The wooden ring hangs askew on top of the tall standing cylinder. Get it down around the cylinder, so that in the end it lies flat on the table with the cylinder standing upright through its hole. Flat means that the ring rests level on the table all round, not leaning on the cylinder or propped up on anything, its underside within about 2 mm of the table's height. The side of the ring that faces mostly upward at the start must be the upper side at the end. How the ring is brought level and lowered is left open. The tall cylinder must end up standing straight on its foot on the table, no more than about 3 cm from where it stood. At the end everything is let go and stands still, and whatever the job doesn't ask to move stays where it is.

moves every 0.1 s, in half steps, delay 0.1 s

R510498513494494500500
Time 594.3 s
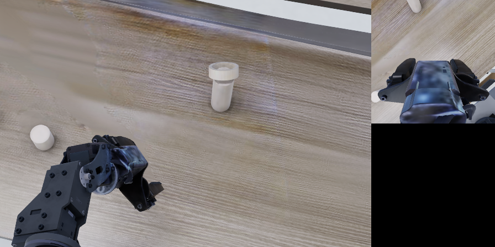C568 R486674308539583539443489582051

R521504522484488498500
R534500542481480499500
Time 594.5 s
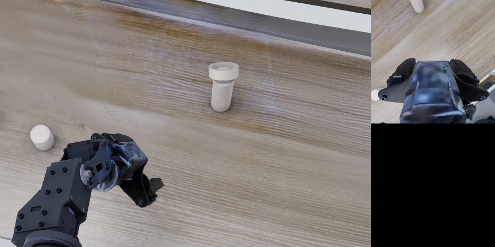C568 R487673310538584539439491579051

R541502552479474498500
R530504532487488499500
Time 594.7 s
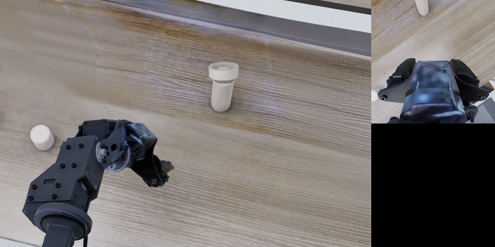C568 R490672315536586537432497573051

R530506532489484500500
R538504544486470498500
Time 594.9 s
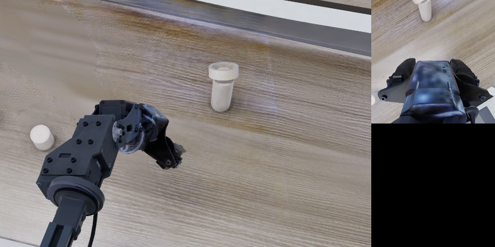C568 R493672318534587537427500568051

R546506551488470497500
R543506553490468498500
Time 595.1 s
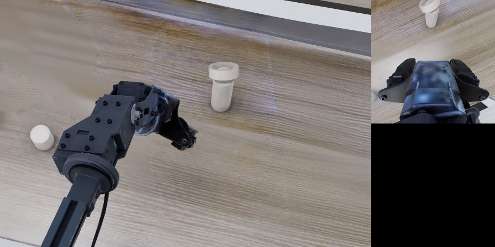C568 R496671323531587537419503558051

R542510550491468496500
R544512551493468495500
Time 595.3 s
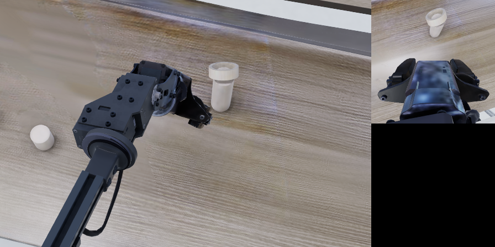C568 R499671328528588539414505550051

R542518550496468494500
R543520548496468494500
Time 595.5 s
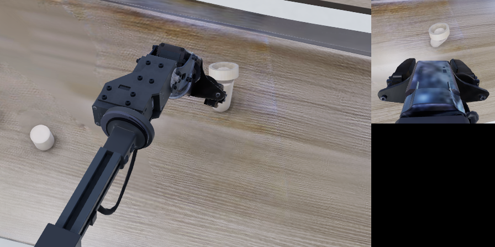C568 R503671333525588541408509538051

R528520527496482498500
R526524521499490497500
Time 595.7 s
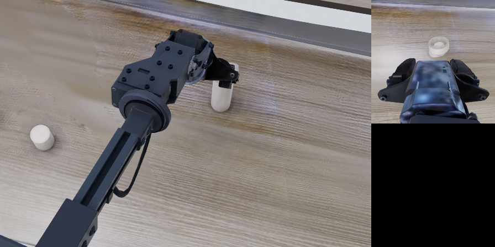C568 R507672339522587544404512525051

R524526525498486495500
R527530524497486497500
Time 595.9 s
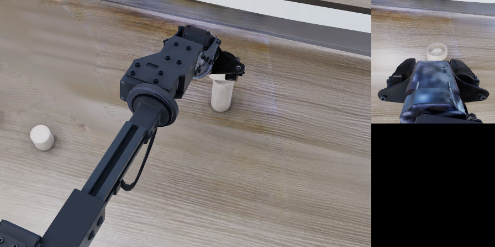C568 R509672341521586545403513521051

R522528515498494499500
R522524509
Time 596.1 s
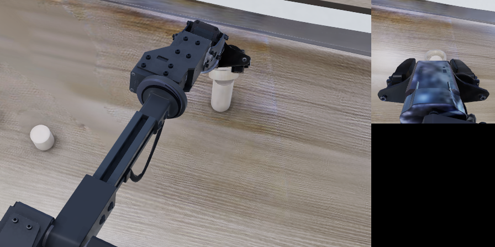C568 R511675345520586547402515515051

R517524505498500499500
R516522502
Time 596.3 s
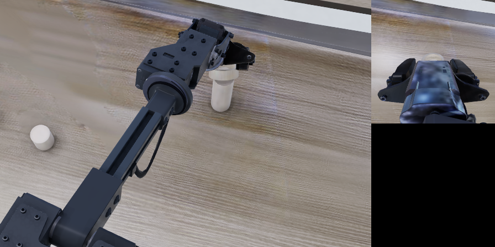C568 R513676346520586547402515515051

R514522502
R513520499
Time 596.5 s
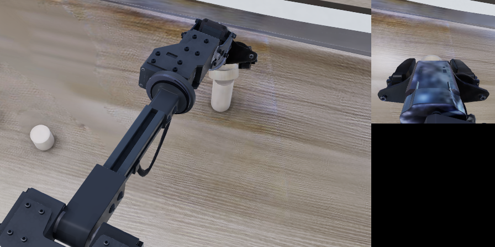C568 R513677347521585548402516514051

R504516495
R496514490495500502500
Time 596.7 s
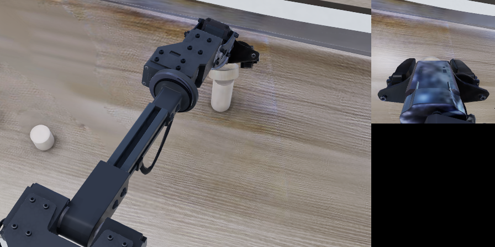C568 R514677348521585548402516514051

R496514490
R499512491
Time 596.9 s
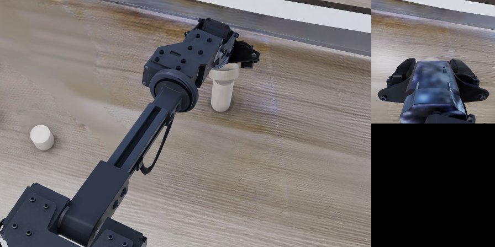C568 R514677348521585548402516514051

R503510493
R503510493
R503512493
R504512491
R504510491
R503510493
R503512493
R503512493
R504510491
R503510493
R503510493
R503512493
R504512491
R504512491
R504512491
R503510493
R503510493
R503512493
R501512492
R504510491
R503510493
R503512493
R503512493
R506510492
R497530492492498503500
R492546494491498505500
R494544493491498505500
R498546495492498503500
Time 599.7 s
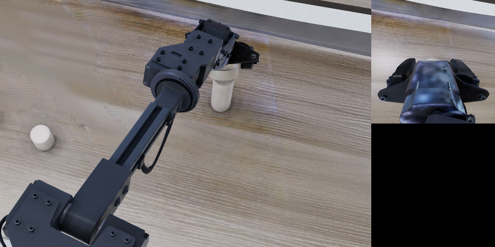C568 R514680348520586547402515514051

R503536503
R503532503
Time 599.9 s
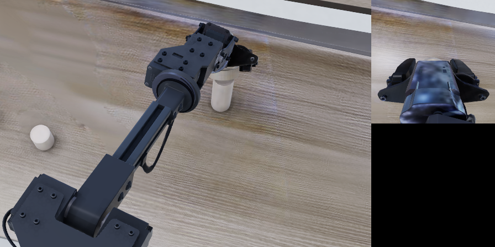C568 R514682349519586547402515513051

R501528503
R498524504
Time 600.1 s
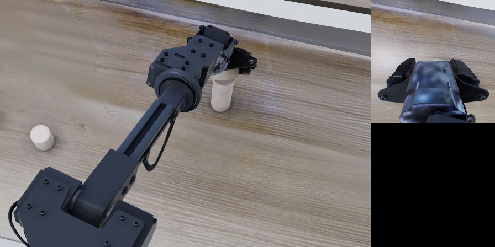C568 R514685349519587546402514513051

R498524506497498501500
R498518504
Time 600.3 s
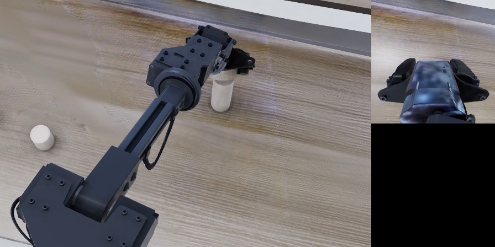C568 R513686350518587546402514512051

R505512493
R506510485496502500500
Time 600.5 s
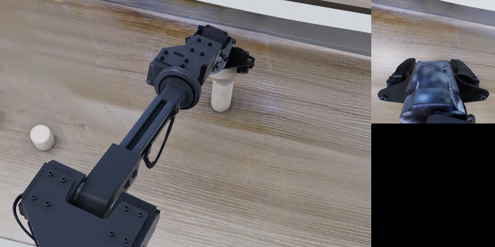C568 R513687350518587546402514512051

R505510487
R504510491
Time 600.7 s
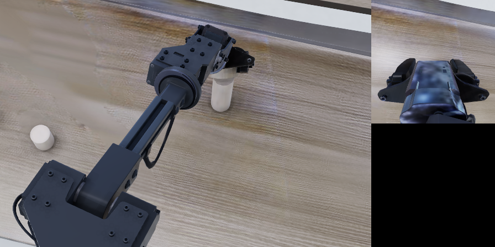C568 R513687350518587546402514511051

R504510491
R504512491
R504510491
R503510493
R503510493
R502512490
R504510491
R504510491
R503512493
R504512491
R502510490
R501510492
R503512493
R504512491
R504512491
R504510491
R504510491
R504510491
R501512492
R501512492
R502506494
R502506494
R502506494
R502506494
R509502489499504502500
R514496482500506500500
R511498485498504499483
R507504488497502501483
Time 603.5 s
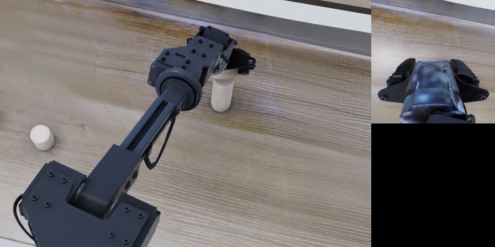C568 R514687349518587546402514512047

R503506493497502501491
R503506493497502501494
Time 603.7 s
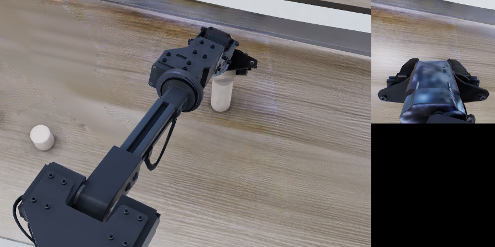C568 R514686349518587546402514512041

R503504493499502502494
R502504494500502500494
R506502492505506498504
R505502489512508496500
